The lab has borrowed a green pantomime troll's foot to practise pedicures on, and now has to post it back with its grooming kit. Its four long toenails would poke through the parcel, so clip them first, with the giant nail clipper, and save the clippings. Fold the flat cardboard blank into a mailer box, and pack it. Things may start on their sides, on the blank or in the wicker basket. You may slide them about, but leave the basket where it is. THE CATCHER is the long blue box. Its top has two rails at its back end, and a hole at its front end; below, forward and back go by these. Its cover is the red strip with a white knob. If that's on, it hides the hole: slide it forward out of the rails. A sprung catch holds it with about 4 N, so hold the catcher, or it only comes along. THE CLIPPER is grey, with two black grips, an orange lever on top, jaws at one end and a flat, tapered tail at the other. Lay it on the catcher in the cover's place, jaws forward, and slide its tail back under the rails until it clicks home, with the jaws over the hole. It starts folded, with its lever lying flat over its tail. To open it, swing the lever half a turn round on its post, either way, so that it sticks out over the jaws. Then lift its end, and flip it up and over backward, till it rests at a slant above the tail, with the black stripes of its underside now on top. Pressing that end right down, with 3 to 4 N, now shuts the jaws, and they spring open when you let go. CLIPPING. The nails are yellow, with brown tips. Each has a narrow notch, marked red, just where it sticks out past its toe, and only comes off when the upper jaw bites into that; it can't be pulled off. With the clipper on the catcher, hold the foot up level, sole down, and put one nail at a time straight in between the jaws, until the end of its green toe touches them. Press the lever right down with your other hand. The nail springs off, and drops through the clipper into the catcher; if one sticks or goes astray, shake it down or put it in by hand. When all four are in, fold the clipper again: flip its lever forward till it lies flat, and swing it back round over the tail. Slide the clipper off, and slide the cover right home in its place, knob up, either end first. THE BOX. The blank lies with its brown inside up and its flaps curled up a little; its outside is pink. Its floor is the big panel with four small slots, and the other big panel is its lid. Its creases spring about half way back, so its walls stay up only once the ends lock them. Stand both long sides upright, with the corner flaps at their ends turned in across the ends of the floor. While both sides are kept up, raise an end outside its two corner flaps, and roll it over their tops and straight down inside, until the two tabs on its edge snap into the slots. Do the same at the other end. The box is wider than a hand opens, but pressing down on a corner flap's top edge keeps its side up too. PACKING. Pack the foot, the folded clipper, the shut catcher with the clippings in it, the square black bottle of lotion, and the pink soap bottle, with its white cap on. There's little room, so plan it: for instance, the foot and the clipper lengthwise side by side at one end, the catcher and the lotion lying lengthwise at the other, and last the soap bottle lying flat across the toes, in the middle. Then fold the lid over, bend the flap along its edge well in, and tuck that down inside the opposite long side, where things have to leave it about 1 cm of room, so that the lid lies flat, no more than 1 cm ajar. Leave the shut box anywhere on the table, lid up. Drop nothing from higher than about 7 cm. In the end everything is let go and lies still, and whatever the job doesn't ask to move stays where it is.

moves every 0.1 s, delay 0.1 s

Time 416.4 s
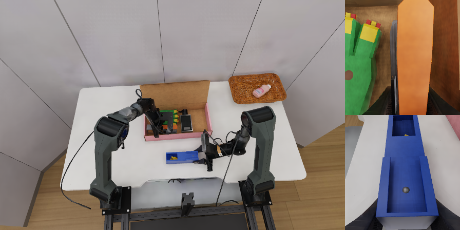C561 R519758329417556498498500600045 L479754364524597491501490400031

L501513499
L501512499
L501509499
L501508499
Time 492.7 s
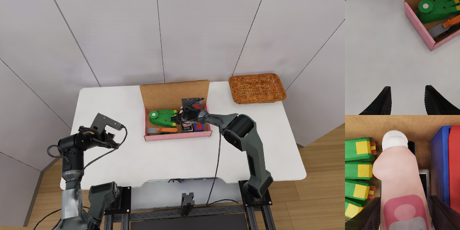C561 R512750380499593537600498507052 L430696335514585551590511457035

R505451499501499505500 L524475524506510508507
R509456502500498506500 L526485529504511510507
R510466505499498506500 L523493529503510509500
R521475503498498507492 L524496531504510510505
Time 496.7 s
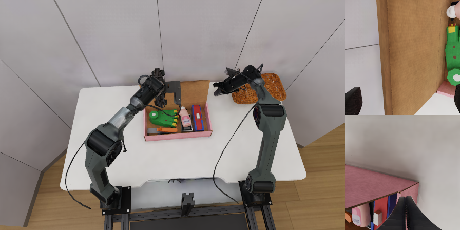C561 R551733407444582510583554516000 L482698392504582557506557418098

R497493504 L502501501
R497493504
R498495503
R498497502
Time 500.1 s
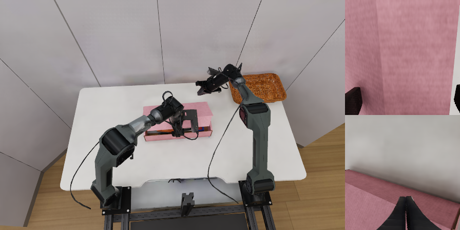C561 R528737411441581505581558513000 L500729361507598517507516402099

R468510508500501498500 L500502495496500500500
R462512507500501498500 L499501496497499500500
R470510503 L499500496497499500500
R470510501500501499500 L499500496497499500500
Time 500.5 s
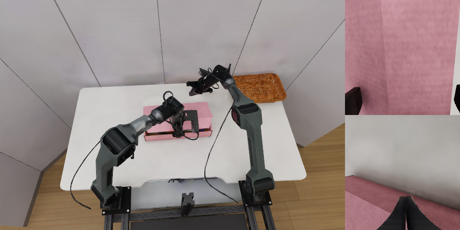C561 R517740412442581503581557511000 L501730360507599515506515401099

R468511501 L499500496497500500500
R462513502501501499500 L499500496497500500500
R470510502 L499500496497499500500
R472509501 L499500496497499500500
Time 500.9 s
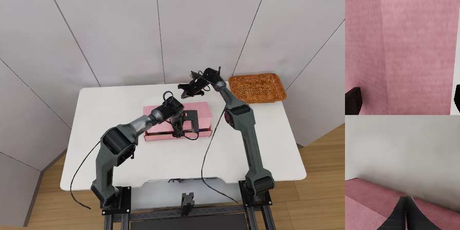C561 R506744410442581502581558510000 L501730360507599515506515401099

R476508502 L499500496497499500500
R477508502501501498500 L499500496497499500500
R478507502 L499500496497500500500
R482506501 L499500496497500500500
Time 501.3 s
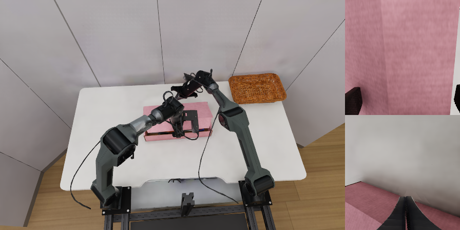C561 R497747410442581502581558510000 L501730360507599515506515401099

R490503500 L499500496497499500500
R492503499 L499500496497499500500
R492502499 L499500496497499500500
R491503499 L499500496497499500500
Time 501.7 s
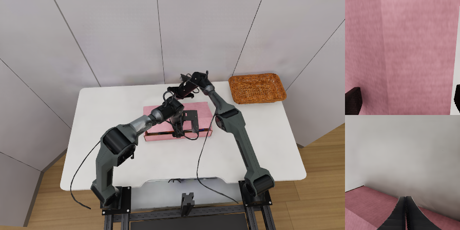C561 R493748410442582503581557509000 L501730360507599515506515401099

R491503498 L499500496497499500500
R491503498 L499500496497499500500
R491503499 L499500496497500500500
R493502500 L499500496497500500500
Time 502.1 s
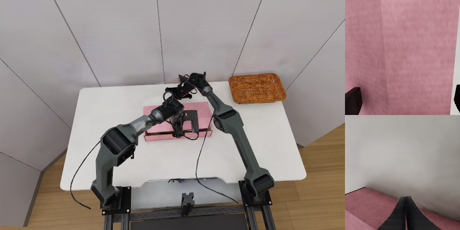C561 R491749410442582503581557509000 L501730360507599515506515401099

R496502499 L499500496
L499500496
L499501496
L499501497
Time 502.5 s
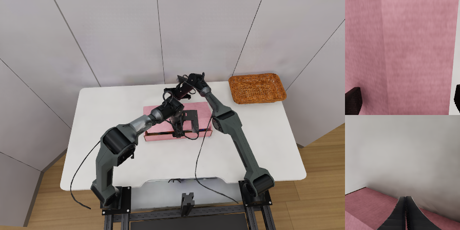C561 R489750409442582502581557509000 L501730360508599514507514401099

L499500498
hold
hold
R500497502
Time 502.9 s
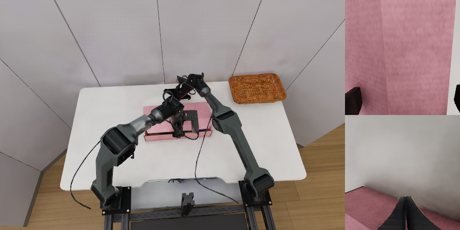C561 R489751409444583501582556510000 L501730360508599514507513401099

R500497503
R500496503
R500496502
R500497502
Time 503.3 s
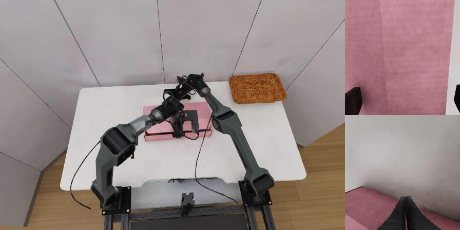C561 R490751409444583501583556510000 L501730359508599513507512401099

R500497502
R500497503
R500497503
R500497503
R500497503
R499497503
R499497503
R500498502
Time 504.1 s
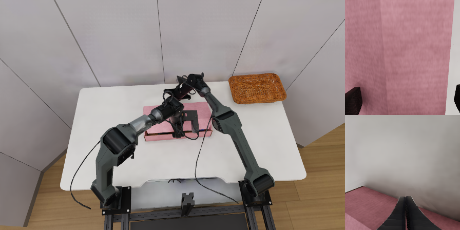C561 R490750409444583502582556510000 L501730359508599513507512401099

hold
hold
R500498502
R499497503
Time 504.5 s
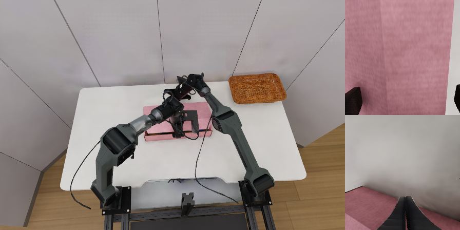C561 R490751409444583501583556509000 L501730359508599513507512401099

R500498502
R499499502 L500493496499500500492
R500502501500500500500 L499486493498500499492
R500504500 L500481480496500499483
R500505500499500500500 L501476469495500498487
R500505500 L503480475496501498494
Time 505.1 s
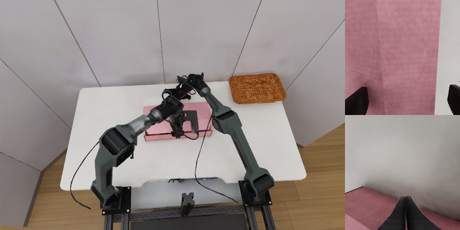C561 R490751409444583502583556509000 L500727356507599509507508401082

R500506499 L503490469496501499490
R500507498498500499500 L502498464496500500490
R500507498 L502500464496499500495
R500507498 L503506470
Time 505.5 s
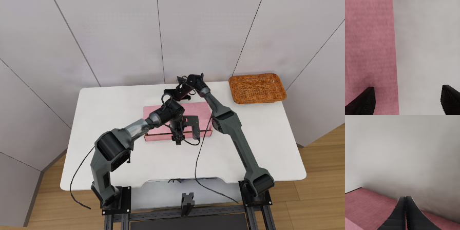C561 R490752409444583502583556509000 L501724345507600503506503400070

R501508496498500499500 L503513477498499499500
R501510495 L503518489
R500508497498500499500 L504519499501500497500
R499503497 L505516508502500497500
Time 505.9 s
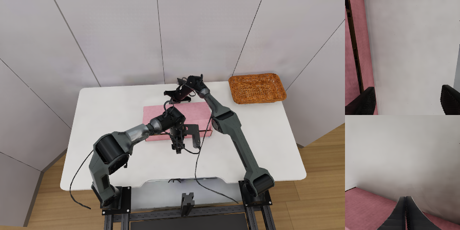C561 R490755408445584500584555507000 L500728337505600499506498400069

R498500494 L504516512502500497500
R498501491499500499500 L503514513
R497500490 L503513513
R497501491 L503513514503500498500
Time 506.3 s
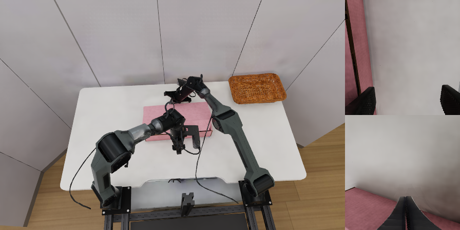C561 R490754407446584501584554506000 L501733338506600497506497400069

R496503492 L502514517504500498500
R496504492497498499500 L502514520504500498500
R497505492497498499500 L503514521505500497500
R497504493497498500500 L503510519505500497500
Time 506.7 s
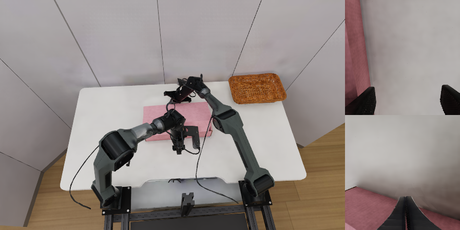C561 R490753407446584502584554506000 L501737339506600496506495400069

R498505493497498500500 L503505516505500497500
R498505496 L503502514505500497500
R499505499498498500500 L503501513505500497500
R499505501 L503499509505500498500
